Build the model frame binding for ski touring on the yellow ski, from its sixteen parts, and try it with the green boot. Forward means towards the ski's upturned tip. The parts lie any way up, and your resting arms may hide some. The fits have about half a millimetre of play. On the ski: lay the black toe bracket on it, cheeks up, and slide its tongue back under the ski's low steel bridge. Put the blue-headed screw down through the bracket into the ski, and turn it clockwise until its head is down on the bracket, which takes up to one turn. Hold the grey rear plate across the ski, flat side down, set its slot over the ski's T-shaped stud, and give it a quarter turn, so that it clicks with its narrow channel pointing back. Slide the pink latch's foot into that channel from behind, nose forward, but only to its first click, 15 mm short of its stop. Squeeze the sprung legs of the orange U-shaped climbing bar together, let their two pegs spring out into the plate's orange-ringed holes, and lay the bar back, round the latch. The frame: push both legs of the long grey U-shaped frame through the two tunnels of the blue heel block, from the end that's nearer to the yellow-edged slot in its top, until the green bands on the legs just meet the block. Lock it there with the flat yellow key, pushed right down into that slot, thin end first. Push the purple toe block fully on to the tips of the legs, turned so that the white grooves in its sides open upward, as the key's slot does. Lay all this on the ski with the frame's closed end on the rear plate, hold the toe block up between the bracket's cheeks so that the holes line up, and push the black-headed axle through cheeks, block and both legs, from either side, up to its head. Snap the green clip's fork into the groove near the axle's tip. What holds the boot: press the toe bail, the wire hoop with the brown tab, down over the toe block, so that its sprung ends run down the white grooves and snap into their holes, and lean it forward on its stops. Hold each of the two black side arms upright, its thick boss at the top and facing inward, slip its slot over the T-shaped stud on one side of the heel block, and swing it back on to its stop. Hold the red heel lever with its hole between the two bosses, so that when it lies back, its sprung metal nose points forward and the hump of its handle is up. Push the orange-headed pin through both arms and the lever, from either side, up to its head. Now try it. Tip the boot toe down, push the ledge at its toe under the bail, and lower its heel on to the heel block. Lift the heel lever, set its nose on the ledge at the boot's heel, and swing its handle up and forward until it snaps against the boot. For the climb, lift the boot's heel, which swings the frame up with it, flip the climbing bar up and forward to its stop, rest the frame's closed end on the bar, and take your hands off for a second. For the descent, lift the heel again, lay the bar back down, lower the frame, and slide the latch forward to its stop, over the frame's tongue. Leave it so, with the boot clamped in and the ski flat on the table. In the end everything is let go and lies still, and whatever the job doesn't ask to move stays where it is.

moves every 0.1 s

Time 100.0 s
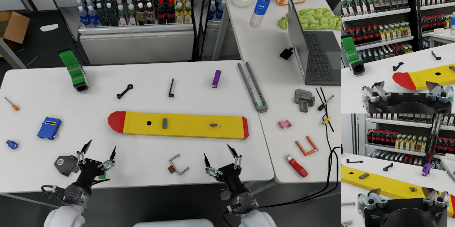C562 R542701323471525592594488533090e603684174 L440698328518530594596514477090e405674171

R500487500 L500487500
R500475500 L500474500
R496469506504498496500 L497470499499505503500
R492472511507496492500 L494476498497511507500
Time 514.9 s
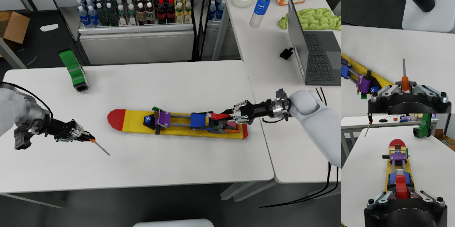C562 R549700353413549506507501600022e631639266 L434688326555583507420555477015e420561268

L507499497499496496490
L504499498500497497490
L506498499500496496490
L506499498500496496490e483502491
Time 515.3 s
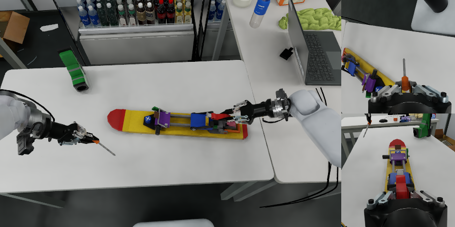C562 R549700353413549506507501600022e631639266 L437688325559580510424559472015e417562266

L505499498500496496490e481503489
L507497499500496495490
L507498499500497496490
L505498499500498497490e484504490
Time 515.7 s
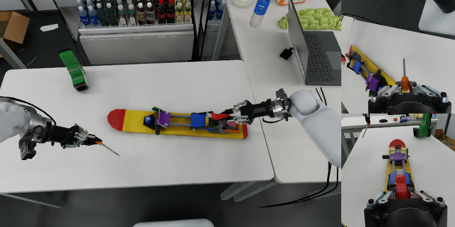C562 R549700353413549506507501600022e631639266 L440688324563577512429563468015e413563264

Re499495503 L502498500e485503491
Re499495503 L501497502
L500497502
L499498502
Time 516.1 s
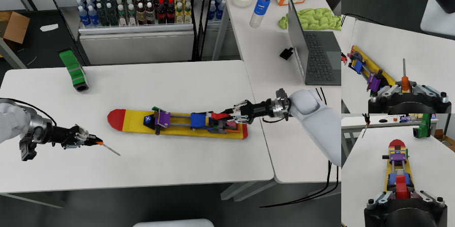C562 R549700353413549506507501600022e631638267 L441688324564576513430564468015e410563262

L498499502
hold
hold
hold
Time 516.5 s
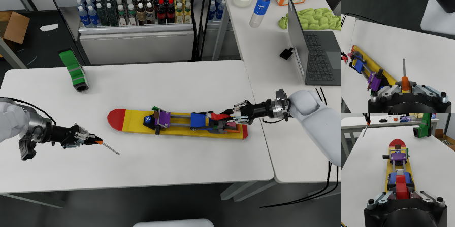C562 R549700353413549505507502600022e631638267 L441687324564576513431564468015e409563262

hold
L510500497499495494490
L521500494499489487490
L525502488498488485490e466516481
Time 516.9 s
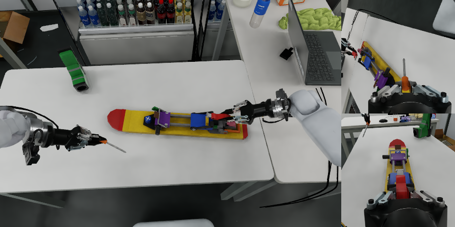C562 R549700353413549506507501600022e631638267 L444686325569570519439570463015e408564261

L526502487497489485490e460520477
L529496492498489483490
L529497493498489484490
L527500491496489485490e471526483
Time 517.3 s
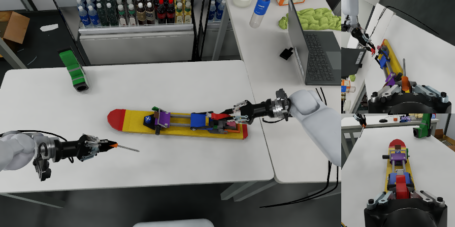C562 R549700353413549506507501600022e631638267 L455687321579552531466580451015e394573254

L527500490496489484490e467531479
L527498492497489483490
L527499491496490484490
L527500491495490485490e479532487
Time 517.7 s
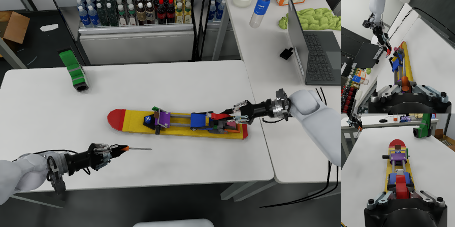C562 R549700353413549506507501600022e631638267 L465687319584536542493582444015e385585248

L526500491495489485490e479536486
L526498492495489483490
L527499492494490484490
L526502492493490485490
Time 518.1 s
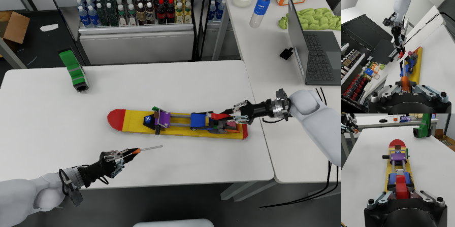C562 R549700353413549506507501600022e631637267 L475687317582520554521576439015e380597247

Re499495503 L526501491494491484490e497531506
Re499495503 L526501491493491485490e499533507
L525501493492490485490
L527500493492491484490
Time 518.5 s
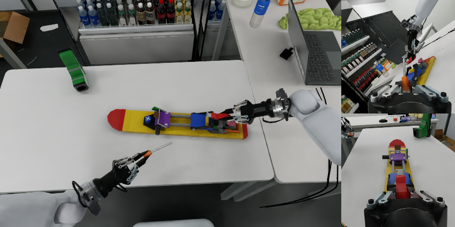C562 R549700353413549506507501600022e631636267 L484688315576508564546563438015e381610251

L526502492492491485490
L526502492492492486490
L526503492491492485490e511536513
L526503493490492485490e512538511
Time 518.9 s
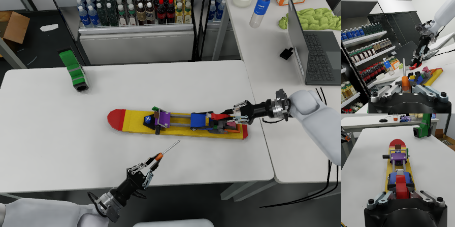C562 R549700353413549505507502600022e631636267 L494689313568500574566544439015e386623259

L525503494490492485490
L526501495490492486490
L525503494489492486490
L525502494489493485490e514540500
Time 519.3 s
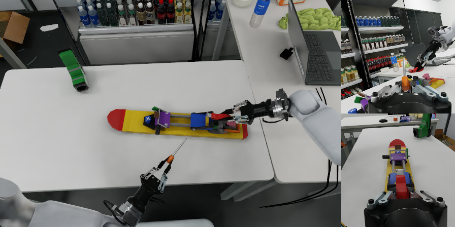C562 R549700353413549506507501600022e631636267 L504691311558499582580520444015e394637265

L525504495489493486490e512543493
L524504498489493486490
L525503498488493486490
L523505499488493487490e515539489
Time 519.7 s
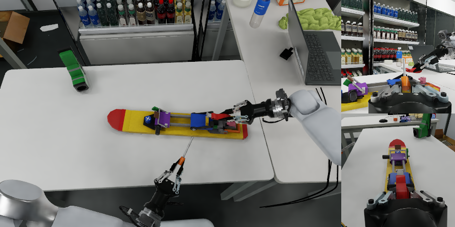C562 R549700353413549506507501600022e631636267 L513693310549502587587494451015e401652265

L523505499488494487490e512541482
L520508502487493486490
L522506503487494486490
L522508503487495488490e516531484
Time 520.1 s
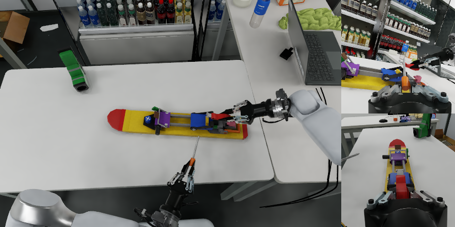C562 R549700353413549506507501600022e631636267 L523697311542510590587468462015e408665261

Re499496503 L522507503487495488490e514534477
Re499495503 L519509503486494488490
L522506503486496488490
L522507504486497488490e516524482
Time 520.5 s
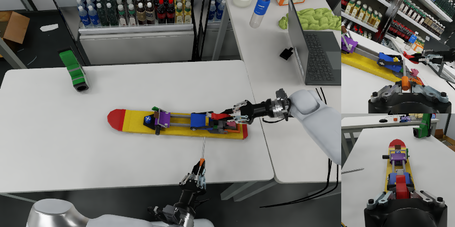C562 R549700353413549506507501600022e631635268 L532701311540522589582447477015e416676256

L521506505486497488490e515527475
L517509505485496489490
L516504506488497491490
L512502504492498494490e511515485
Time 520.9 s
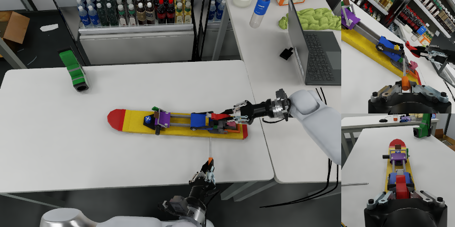C562 R549700353413549505507501600022e631635268 L539704313540533585573433491015e421683251

L507501507496499496490e506514481
L502502509497499498490
L500500510
L502499508499500499490e503506491
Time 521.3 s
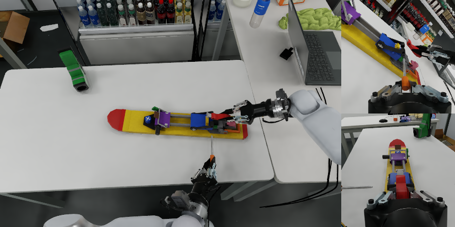C562 R549700353413549506507501600022e631635268 L541705316541535584572430494015e423686247

L502500509e503507489
L501501508498499499490
L501500507
L501499504
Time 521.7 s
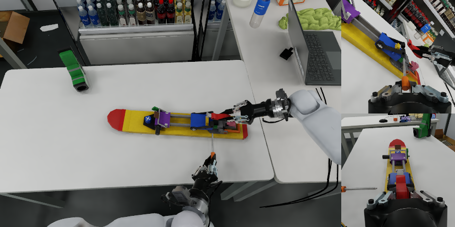C562 R549700353413549506507501600022e631635268 L541705318541536584571430496015e424688245

L500499503e500502496
L500499502e500502496
hold
hold
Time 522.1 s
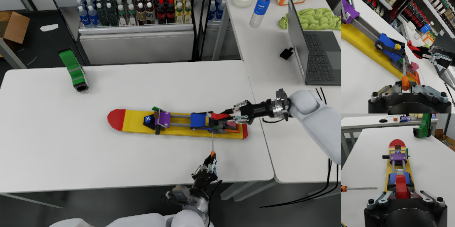C562 R549700353413549506507501600022e631635268 L541705319541536584571430496015e424688244

hold
R500505500
R500510500
R499509500
R499509499
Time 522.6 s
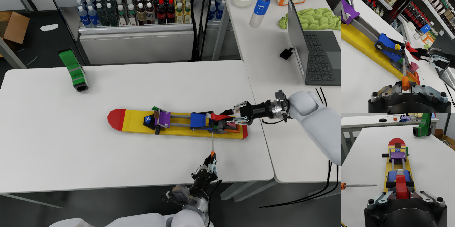C562 R549702353413549506507501600022e631636268 L541705319541536584571429495015e424688244

R499509500
R499510499
R499507499
R499508499
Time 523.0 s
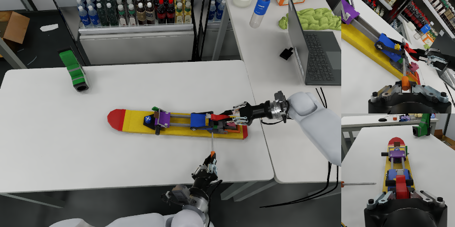C562 R549703354413548506507500600022e630637269 L541705319541536584571430495015e424688244

R499511498
R499513497
R499513497
R500512496
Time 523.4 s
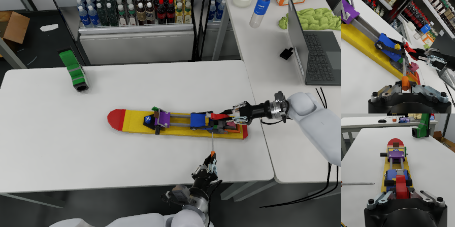C562 R549704355412547507507499600022e629637269 L541705319541536584571430495015e424688244

R500512495
R500512495
R500511495
R500511495
R500511495
R500511495
R500511495
R500511495
R500511495
R500511495
R500511495
R500514494497500498490
R500517492496500498490
R499518491496500497490
R500518492497500497490
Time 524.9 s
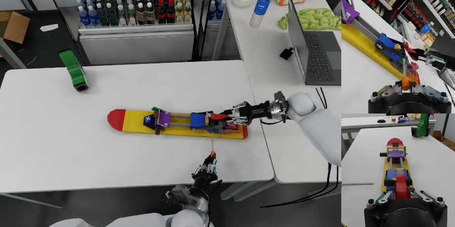C562 R549704355412548507508501600022e629637269 L541705319541536584571430495015e424688244

R500517492497500497490
R500517492497499498490
R500516492498499498490
R500516492498499498490
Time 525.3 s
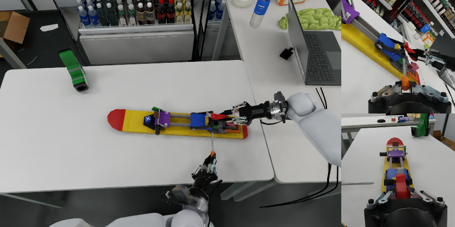C562 R549704355412548507508501600022e629637269 L541705319541536584571430495015e424688244

R500516492497499497490
R500515492497499497490
R500515492497499498490
R500515492498499498490
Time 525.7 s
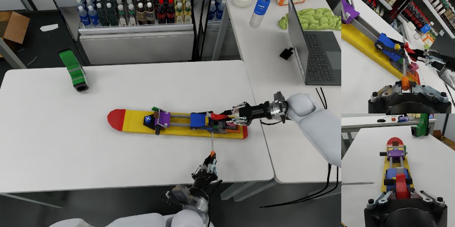C562 R549705355412548507508501600022e629638269 L541705319541536584571430495015e424688244

R500514492498499498490
R500514492498499498490
R500514492497499497490
R500514492497499497490
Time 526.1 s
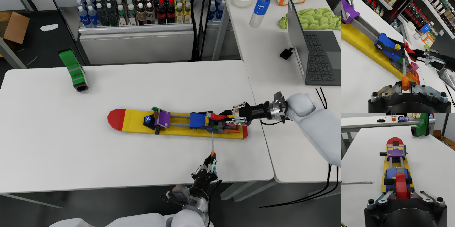C562 R549705355412548507509501600022e629638269 L541705319541536584571430495015e424688244

R500514492498499498490
R500514492498499498490
R500514492498499498490
R500516491497499497490
R500519489497499497490
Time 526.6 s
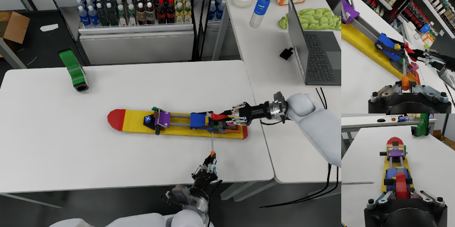C562 R549705355413548507509501600022e629637269 L541705319541536584571430495015e424688244

R500518490497499497490
R500518490497499497490
R500518490497499497490
R500517490497499497490
R500517490497499497490
R500517490497499497490
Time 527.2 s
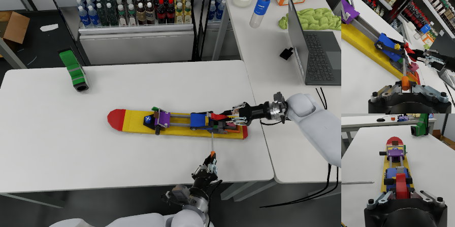C562 R549705355413548508509501600022e629637269 L541705319541536584571430495015e424688244

R500517490497498497490
R500517490497498497490
R500517490497499498490
R500517490497499498490
R500516490497499497490
R500516490497499497490
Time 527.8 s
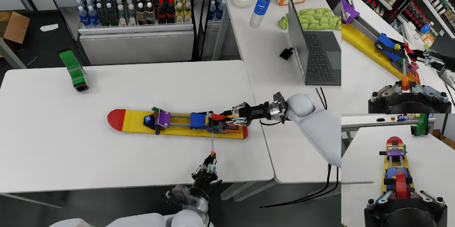C562 R549705355413548508509501600022e629637269 L541705319541536584571430495015e424688244

R500516490497498498490
R500516490497498498490
R500516490497499497490
R500516490497499497490
